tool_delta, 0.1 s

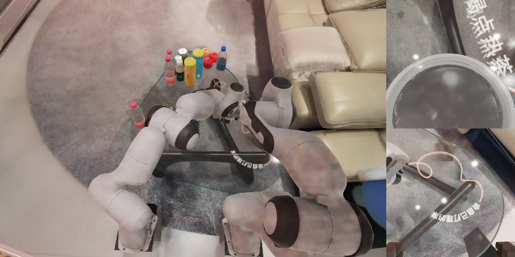R 301 866 531, 0 100 0, 74 0 -67, 78. L 214 1130 737, -1 100 0, 100 1 6, 78. Camera 1175, 0 86 51, 100 0 0

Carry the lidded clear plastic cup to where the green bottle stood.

R500500500500500500500 L514502503500500502501
